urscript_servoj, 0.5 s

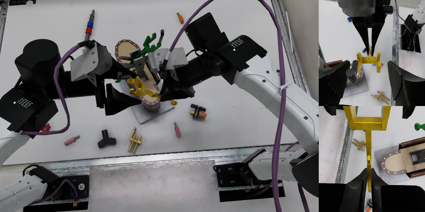R joints 30 83 73 -53 -53 -51, 206 -45 211, -17 83 -53, 99 14 -9, 6. L joints -33 65 56 -9 49 8, 205 22 287, 11 -97 -20, -99 -13 9, 68. Camera -30 -28 804, 33 -1 -94, -7 -100 -1
servoj([0.5314, 1.4403, 1.2800, -0.9263, -0.9253, -0.8867]) # right
rq_move(237) # right
servoj([-0.5689, 1.1300, 0.9742, -0.1539, 0.8604, 0.1366]) # left
rq_move(52) # left

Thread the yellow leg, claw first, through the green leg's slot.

rq_move(255) # right
servoj([-0.5662, 1.1243, 0.9686, -0.1494, 0.8629, 0.1410]) # left
rq_move(51) # left
